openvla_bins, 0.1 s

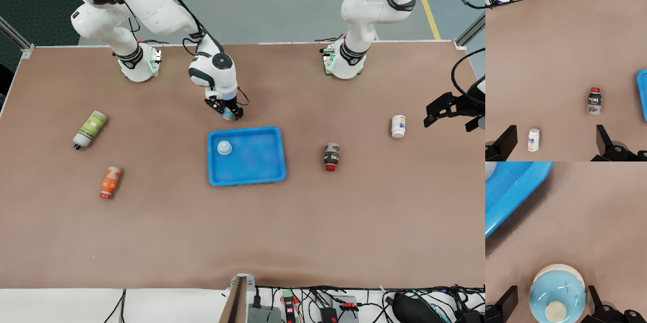R -58 -230 1170, 2 34 94, -78 -58 23, 83. L 491 -85 587, 4 37 93, -99 -13 9, 90. Camera 1038, -2 -33 -94

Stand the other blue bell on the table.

127 130 115 128 128 129 233 128 128 128 128 128 128 255
